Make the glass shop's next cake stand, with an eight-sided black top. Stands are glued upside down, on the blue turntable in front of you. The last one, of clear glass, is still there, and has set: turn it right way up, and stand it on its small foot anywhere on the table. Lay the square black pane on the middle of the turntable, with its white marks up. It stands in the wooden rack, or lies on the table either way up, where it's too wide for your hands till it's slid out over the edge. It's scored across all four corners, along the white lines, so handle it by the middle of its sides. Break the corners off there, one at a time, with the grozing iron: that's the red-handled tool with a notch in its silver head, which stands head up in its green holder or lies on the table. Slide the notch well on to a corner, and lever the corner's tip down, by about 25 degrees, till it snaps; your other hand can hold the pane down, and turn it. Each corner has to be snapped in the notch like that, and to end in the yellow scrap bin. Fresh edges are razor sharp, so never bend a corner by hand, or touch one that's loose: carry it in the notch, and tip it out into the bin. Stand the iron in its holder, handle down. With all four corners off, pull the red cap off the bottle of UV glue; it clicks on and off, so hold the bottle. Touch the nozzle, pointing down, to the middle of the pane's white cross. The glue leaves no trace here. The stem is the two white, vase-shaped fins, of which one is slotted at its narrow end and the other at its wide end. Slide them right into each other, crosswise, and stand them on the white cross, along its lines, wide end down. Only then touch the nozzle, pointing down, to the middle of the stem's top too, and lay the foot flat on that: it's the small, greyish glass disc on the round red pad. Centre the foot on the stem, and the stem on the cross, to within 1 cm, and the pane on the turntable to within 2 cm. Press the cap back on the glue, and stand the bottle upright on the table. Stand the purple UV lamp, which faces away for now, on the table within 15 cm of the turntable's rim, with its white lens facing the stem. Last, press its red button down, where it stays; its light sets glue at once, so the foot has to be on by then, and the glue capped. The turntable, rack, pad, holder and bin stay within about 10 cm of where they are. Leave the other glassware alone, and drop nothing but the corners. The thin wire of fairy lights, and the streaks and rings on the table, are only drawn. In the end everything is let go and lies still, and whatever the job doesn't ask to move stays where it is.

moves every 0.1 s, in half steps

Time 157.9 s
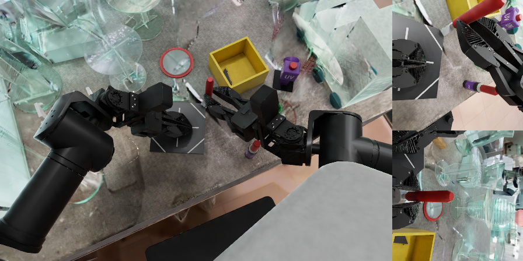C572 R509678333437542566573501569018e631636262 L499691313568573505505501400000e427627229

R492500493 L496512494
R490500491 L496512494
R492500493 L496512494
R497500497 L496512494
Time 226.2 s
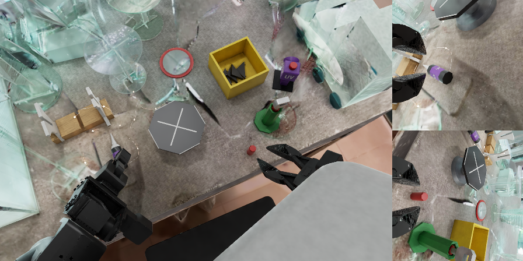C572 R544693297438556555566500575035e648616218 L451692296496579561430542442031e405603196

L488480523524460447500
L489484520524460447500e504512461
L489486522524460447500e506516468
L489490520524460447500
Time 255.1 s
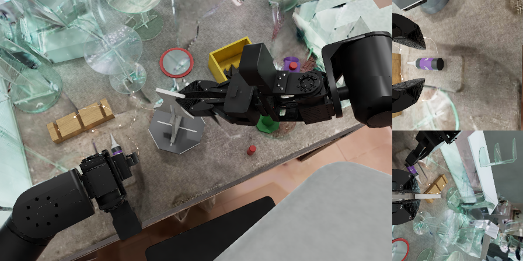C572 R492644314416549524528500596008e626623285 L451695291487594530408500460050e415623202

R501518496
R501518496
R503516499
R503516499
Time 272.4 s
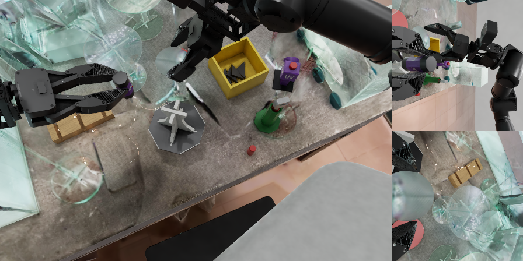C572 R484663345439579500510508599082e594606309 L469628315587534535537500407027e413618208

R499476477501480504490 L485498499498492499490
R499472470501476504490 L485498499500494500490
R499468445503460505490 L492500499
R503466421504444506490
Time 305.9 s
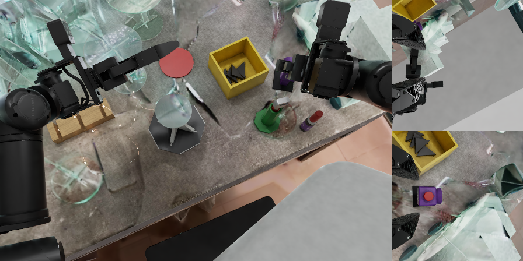C572 R566678349510586550598501479057e635623276 L493635341591493542516415450048e436630237

R503530516
R504538520e499492510
R506542521e498490512
R510540522
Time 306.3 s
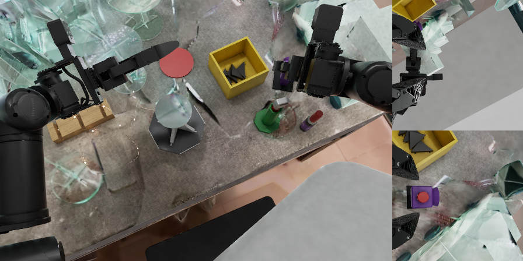C572 R567684353510586550598501479057e635622277 L493635341591493542516415450048e436630237

R506534519
R504526514
R502512507
hold
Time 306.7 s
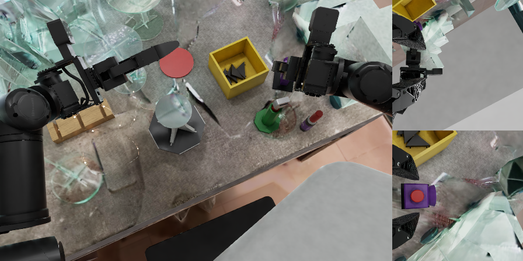C572 R568690355510586550598501479057e633624277 L493635341591493542516415450048e436630237

R499500502500498500460
R499500502500498500460
R502498501500500500460
R502498501500500500460
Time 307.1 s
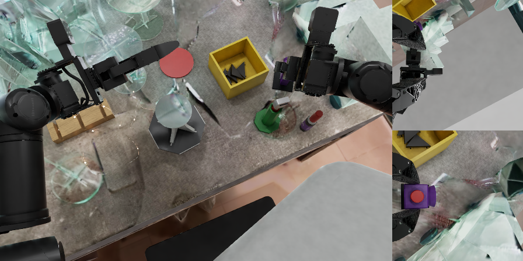C572 R568690355510586550598501479042e633624277 L493635341591493542516415450048e436630237

R502500501500500500460
R500500500500500500460
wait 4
R502484501
R502468501
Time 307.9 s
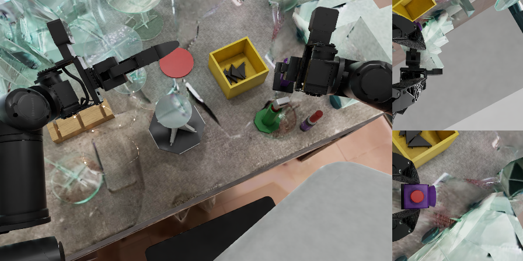C572 R568689354510587548598500480042e634623278 L493635341591493542516415450048e436630237

R501446504
R499434508
R496424505504494501490
R495418503504488499490e524446516
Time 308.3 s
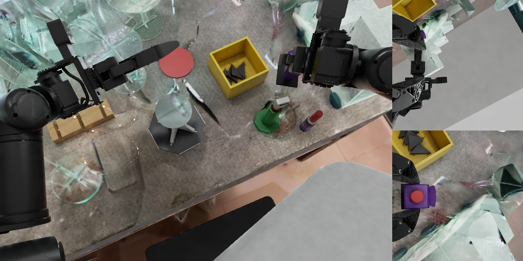C572 R567677354508587549598500483042e636617279 L493635341591493542516415450048e436630237

R489402496509470499490e537418514
R480392489511454499490
R452410480508446501490
R426432476508442501490
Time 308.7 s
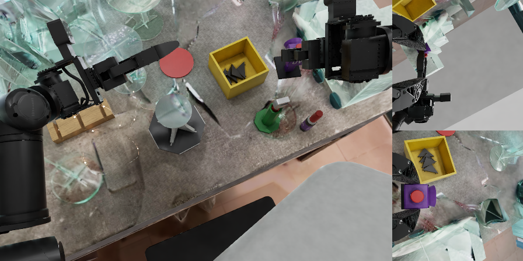C572 R562661351494585552599500512042e642604281 L493635341591493542516415450048e436630237

R402466470504444501490
R396486472502450501490
R392500462499452502490
R400498459499452502490
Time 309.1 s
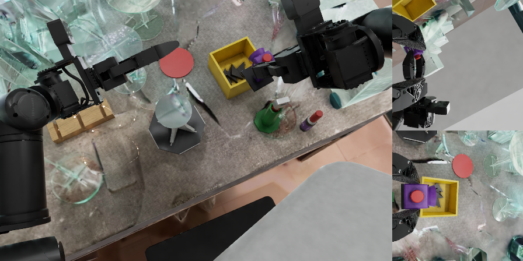C572 R539658341472585544584500554042e633610288 L493635341591493542516415450048e436630237

R418506437500454500490
R433510423500458500490
R456518403498464499490
R472520398500470500490
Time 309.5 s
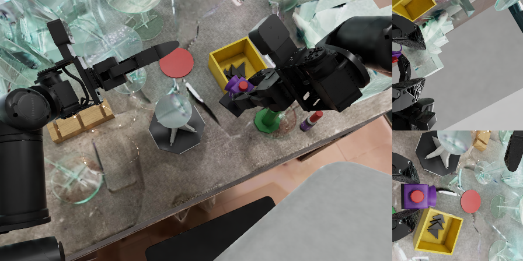C572 R527661324461585534565500576042e628614291 L493635341591493542516415450048e436630237

R484532396499472497490
R488538395499474497490
R485554411498478499490
R483572423497480501490
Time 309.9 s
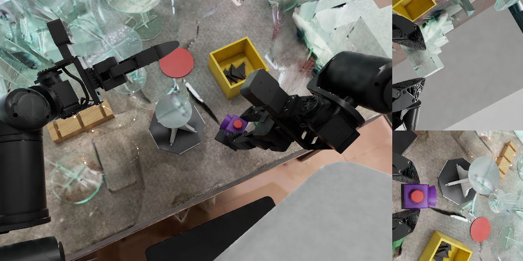C572 R524669306457586527552499585042e628618287 L493635341591493542516415450048e436630237

R490572448498486499490
R494566462498492499490
R494544481
R495528484497496501490
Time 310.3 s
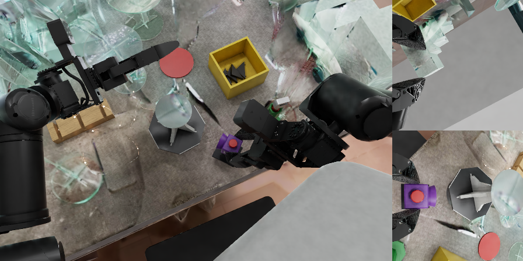C572 R523683299455586523546500589042e628625282 L493635341591493542516415450048e436630237

R496512494
hold
hold
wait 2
R499504502
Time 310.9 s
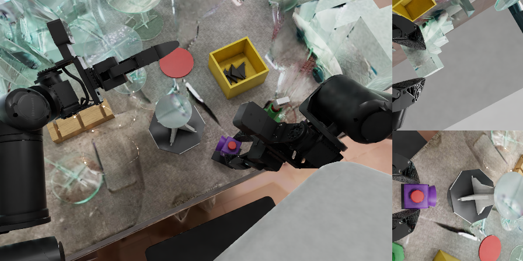C572 R522684298455586523545500589042e629625281 L493635341591493542516415450048e436630237

R499510502
R499520502
R498526499
R499522496
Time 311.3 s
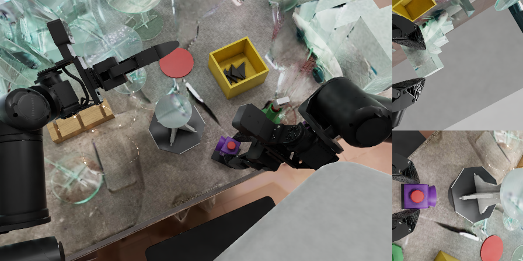C572 R522688299455586523545500589042e629626280 L493635341591493542516415450048e436630237

R497518495
R499510497
R499504497
R498500499500500500518
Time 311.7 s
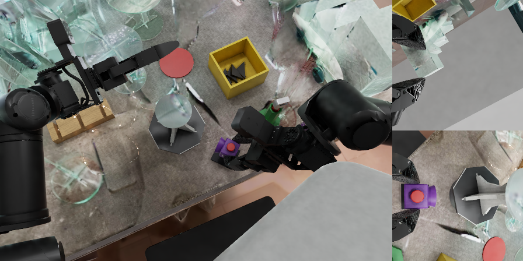C572 R522690298455586523545500589042e629627279 L493635341591493542516415450048e436630237

R498500499500500500518
R498500499500500500516
R501500498500500500508
hold
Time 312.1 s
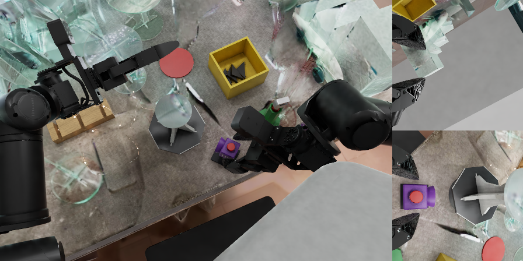C572 R522689299454586523545500589059e629627280 L493635341591493542516415450048e436630237

hold
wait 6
R500484500
R500468500
R498448506
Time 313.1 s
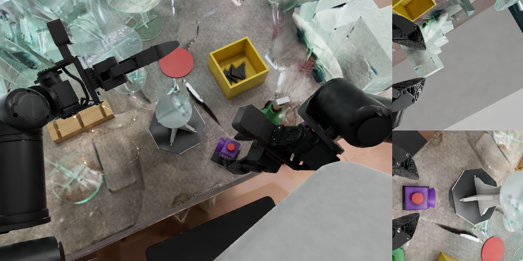C572 R522687298455586523545500589059e629626280 L493635341591493542516415450048e436630237

R498436506
R497448508501502503500
R499466508
R503484505
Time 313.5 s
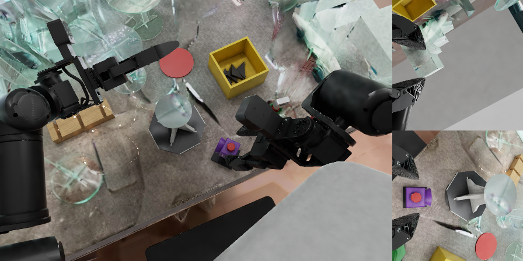C572 R523677298455586523546501589059e629623283 L493635341591493542516415450048e436630237

R499494504
R499498502502500501460
R497498501501500503460
R499498502500500500460
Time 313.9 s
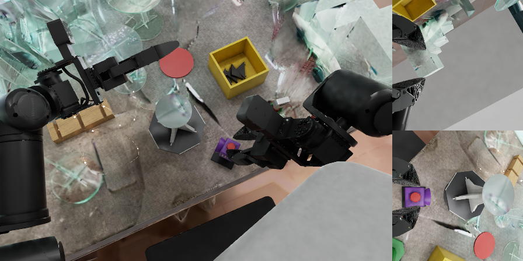C572 R523677298454586523546500589027e629623283 L493635341591493542516415450048e436630237

R501498503500500500467
R497498501500500500479
R499500502500500500491
hold
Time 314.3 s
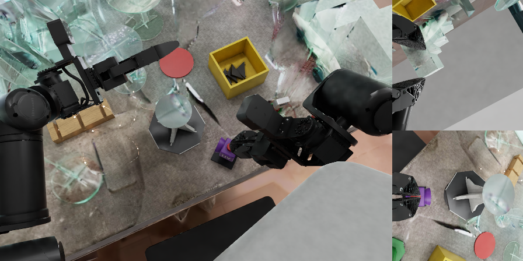C572 R523677298454586523546501589000e629622283 L493635341591493542516415450048e436630237

hold
hold
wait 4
R499504502
R499510502
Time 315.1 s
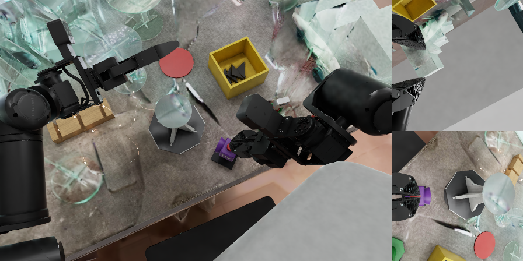C572 R523677299454586523546500589000e629623283 L493635341591493542516415450048e436630237

R500512500
R499512497
R499512497
R499512497
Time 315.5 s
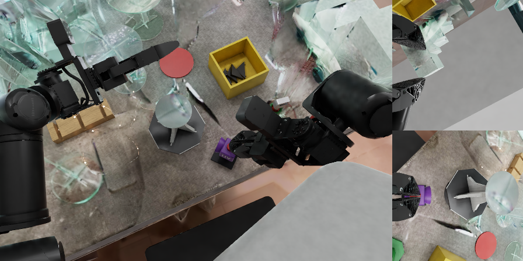C572 R523679299454586524546500589000e629623282 L493635341591493542516415450048e436630237

R499514496
R499512496
R499512496
R499512497
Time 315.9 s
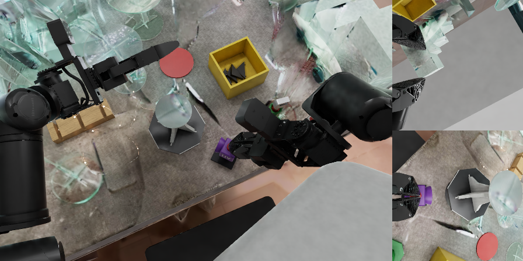C572 R523682299454586524546500589000e629624281 L493635341591493542516415450048e436630237

R501512498
R501514496
R501516496
R501512496
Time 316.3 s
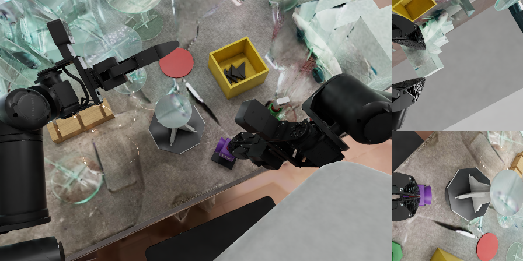C572 R522683299453585524546500589000e630625281 L493635341591493542516415450048e436630237

R500500500500500500500
hold
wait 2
R500488500
R500474500
